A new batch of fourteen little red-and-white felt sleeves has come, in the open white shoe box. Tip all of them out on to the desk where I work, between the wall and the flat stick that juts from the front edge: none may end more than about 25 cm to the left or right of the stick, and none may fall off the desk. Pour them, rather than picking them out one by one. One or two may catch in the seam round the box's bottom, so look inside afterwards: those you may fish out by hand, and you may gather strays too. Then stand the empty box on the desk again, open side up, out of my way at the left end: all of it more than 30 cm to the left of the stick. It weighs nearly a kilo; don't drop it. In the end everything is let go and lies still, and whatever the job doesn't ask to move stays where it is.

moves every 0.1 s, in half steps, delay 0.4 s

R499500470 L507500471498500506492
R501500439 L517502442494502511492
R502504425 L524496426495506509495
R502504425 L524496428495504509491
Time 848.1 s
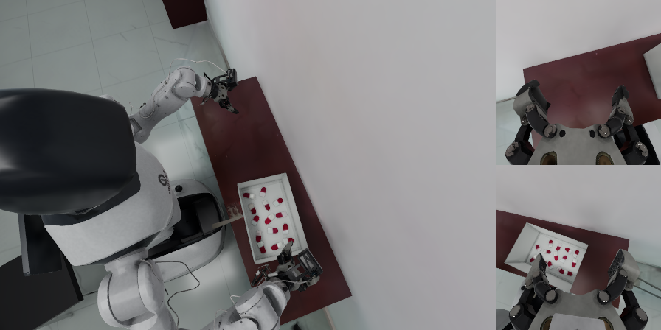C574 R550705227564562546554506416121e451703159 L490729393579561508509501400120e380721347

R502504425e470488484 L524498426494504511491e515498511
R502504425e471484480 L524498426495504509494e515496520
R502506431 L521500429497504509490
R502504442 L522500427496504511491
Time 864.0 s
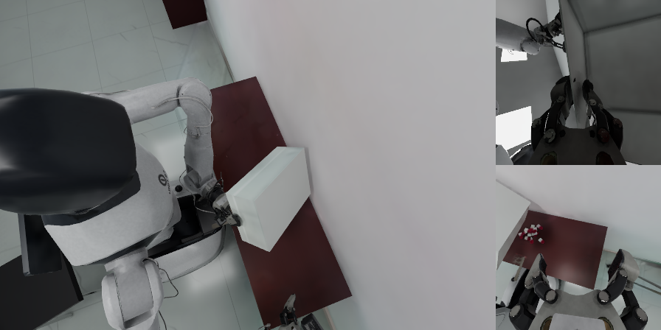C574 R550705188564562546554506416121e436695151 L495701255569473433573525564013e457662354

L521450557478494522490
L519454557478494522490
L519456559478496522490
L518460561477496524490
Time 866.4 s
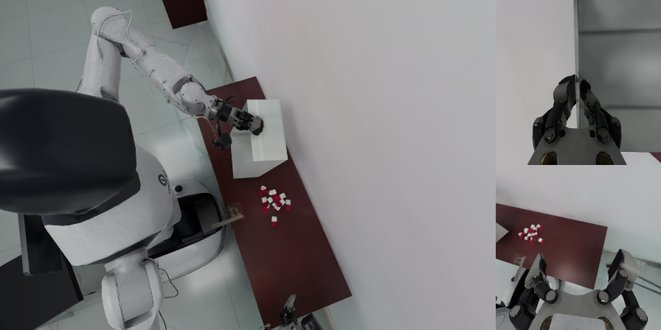C574 R550705188564562546554506416121e436695151 L513680333593523470478597506004e395645398

L499486516491496501498
L500484513491496501498
L499486510491496501498
L499484508491498501498
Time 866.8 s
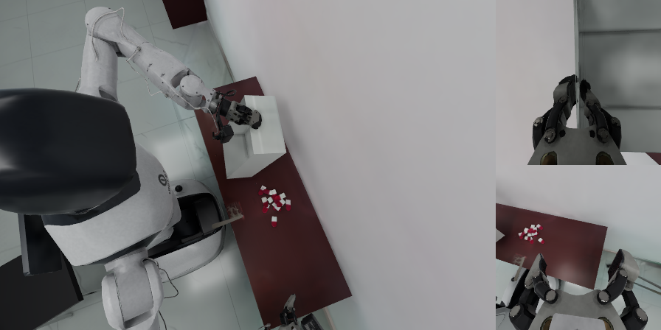C574 R550705188564562546554506416121e436695151 L512682340592530474468595498004e390645398

L499486508491498501498
L499484508492498499498
L499484502
L501484496
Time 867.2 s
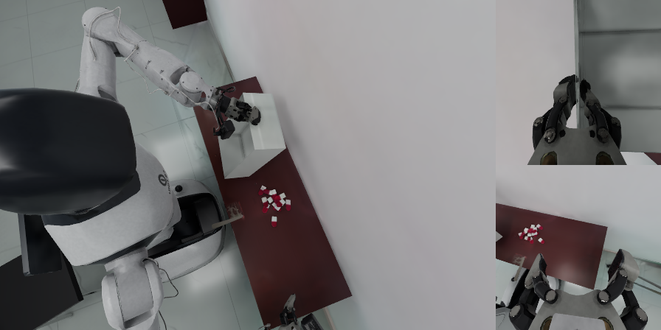C574 R550705188564562546554506416121e436695151 L512682343591533476465593493004e388646398

L502484494
L502484494
L502482494
L502482494
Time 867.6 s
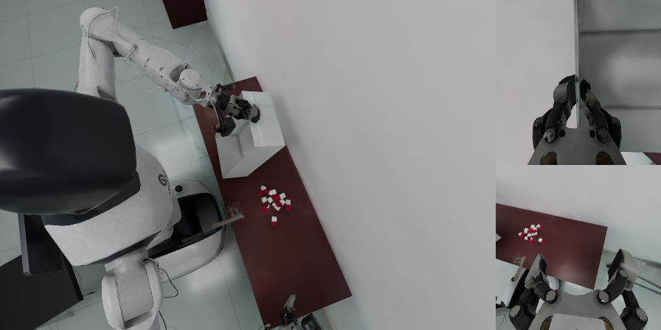C574 R550705188564562546554506416121e436695151 L511682345591535477463592490004e387646398

L501488496
L501494496
L501496498
hold
hold
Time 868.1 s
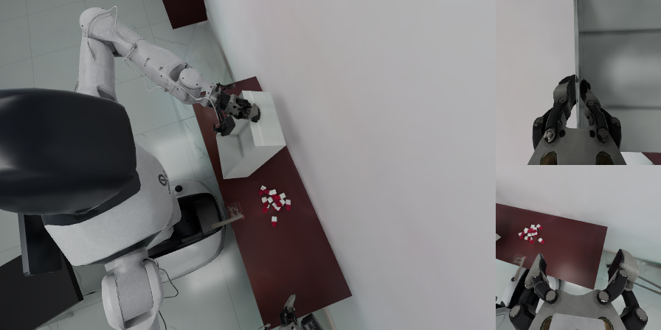C574 R550705188564562546554506416121e436695151 L512681345591533476464593489004e387646398

hold
hold
L493508527492492512498
L486516556482482522498
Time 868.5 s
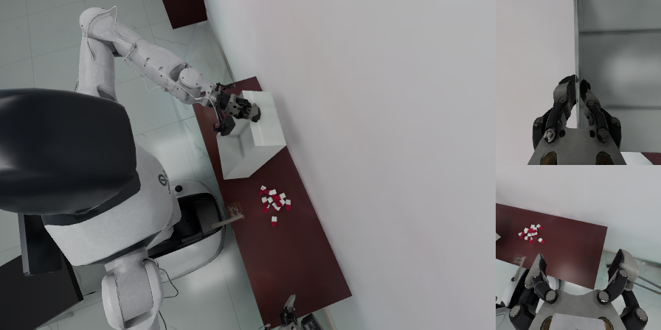C574 R550705188564562546554506416121e436695151 L512680345591533476464593489004e386646398

L483520570480478523498
L483520572480476523498
L480522567480476523498
L480524567480476521498
L479526565479476520498
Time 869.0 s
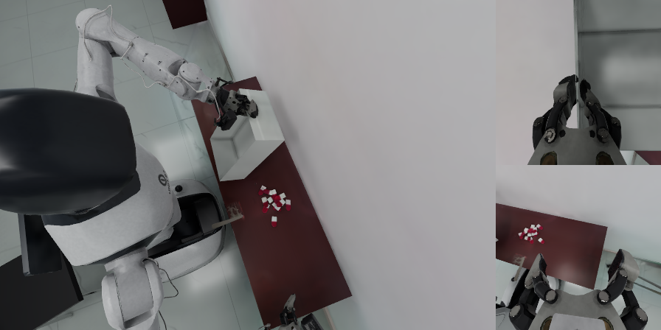C574 R550705188564562546554506416121e436695151 L510683352589540480456587478004e383647397

L477530564479476520498
L477532562479476520498
L477532564477476520498
L476534561477476520498
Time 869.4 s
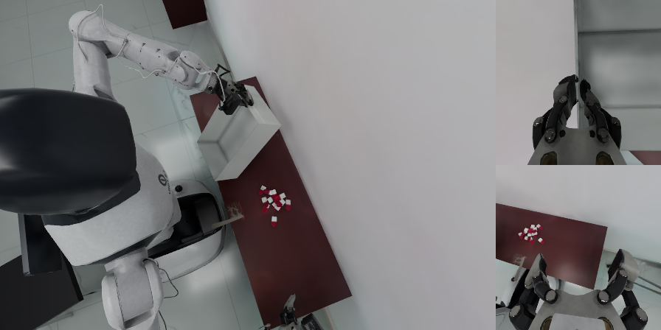C574 R550705188564562546554506416121e436695151 L506688366585552488449574456004e377648397

L474536559479474518497
L473540556479476518497
L471544556477476518497
L469548555479474520496
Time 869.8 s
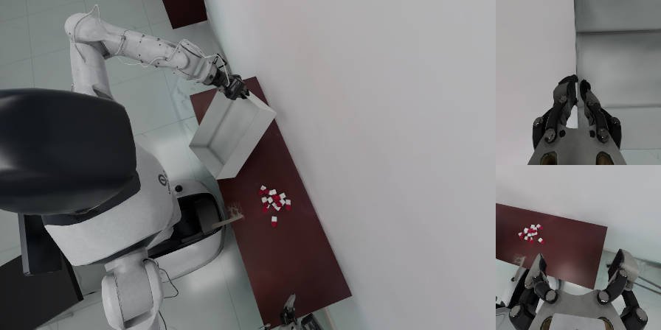C574 R550705188564562546554506416121e436695151 L501694377579561492448560439004e374649396

L468548553479474520495
L470548551480476517494
L469550549478476516494
L469552551480474517494
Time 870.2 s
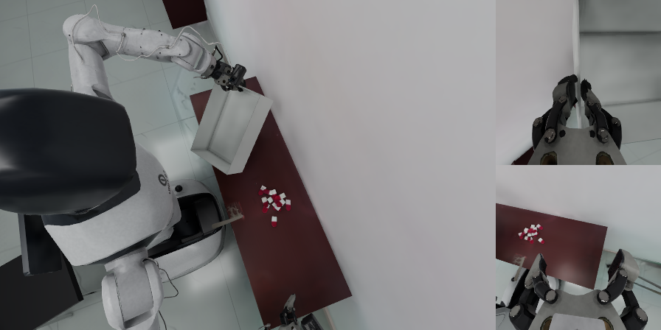C574 R550705188564562546554506416121e436695151 L496702392571570497457541420007e372650396

L469552549482474517494
L470552547482476515494
L469552542482478515494
L469554544484476516494
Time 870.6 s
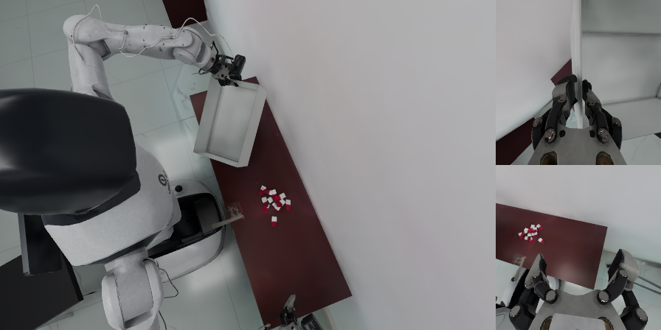C574 R550705188564562546554506416121e436695151 L490710403563578500470524408007e372650396

L471554543487476515494
L472556541489478513494
L470556541489478513494
L469558538490478511494
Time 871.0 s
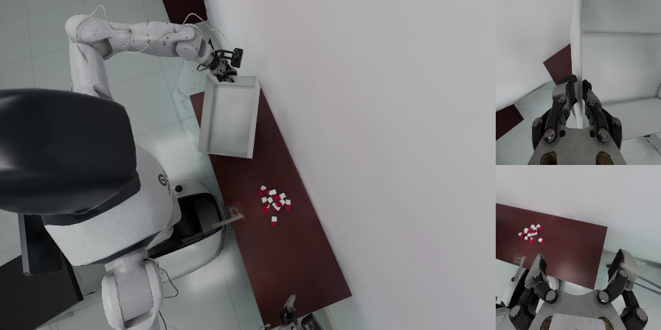C574 R550705188564562546554506416121e436695151 L483719414555584502487511402007e373650396

L471558537492480510494e512514502
L470562534493482508494e509516503
L471564530492482504494
L472564529492484504494
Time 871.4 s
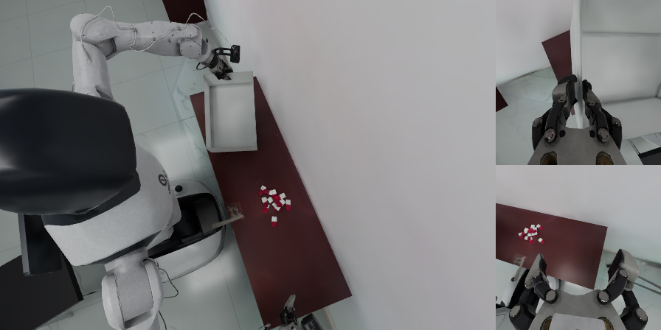C574 R550705188564562546554506416121e436695151 L478729424547588506504504400007e376650397

L471564524495486503494
L472564520497488501494
L479546508497494501494
L484540503497496501494
